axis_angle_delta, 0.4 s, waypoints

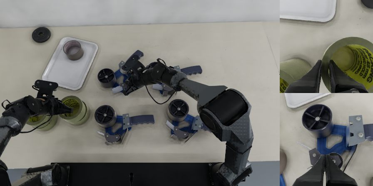R 364 37 82, 26 56 -79, 78 -60 -17, 2. L 258 308 95, 35 -7 -93, -22 -98 0, 13. Camera -4 -14 850, 38 1 -93, -2 -100 -1

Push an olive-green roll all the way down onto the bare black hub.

right position: -0.3 -0.3 -0.7; rotation: -0.51 0.85 0.11 1.5; gripper: 0.2
left position: 1.0 -0.7 3.1; rotation: 0.03 -0.39 -0.92 2.0; gripper: 0.0
